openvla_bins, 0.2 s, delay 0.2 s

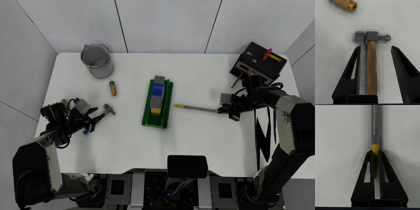R 278 27 860, -56 23 80, 17 -91 38, 10. L -248 33 819, 56 -34 76, 75 60 -28, 43. Camera 824, -2 -39 -92

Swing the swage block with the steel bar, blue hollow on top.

128 128 128 128 128 128 0 128 127 128 128 128 128 114
